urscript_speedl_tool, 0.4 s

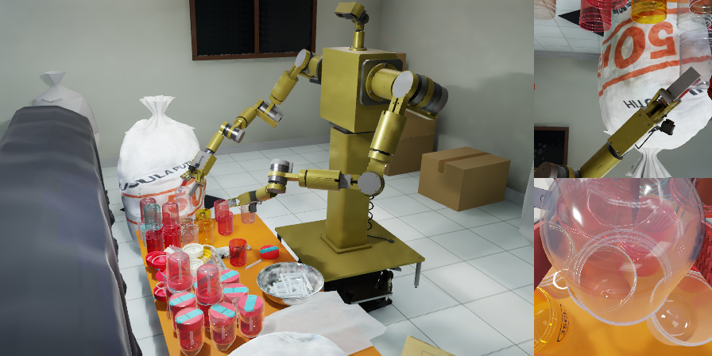R -361 773 1936, -47 70 -54, -73 3 68, 68. L -104 733 1724, -39 48 79, -90 0 -44, 81. Camera 997, 0 34 94, 100 0 0

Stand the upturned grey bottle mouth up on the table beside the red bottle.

speedl(in_tool([-0.060, -0.468, -0.033, 0.40, 0.20, 0.46]), a=5) # right
rq_move(63) # right
speedl(in_tool([0.000, 0.000, 0.000, 0.00, 0.00, 0.00]), a=5) # left
rq_move(1) # left
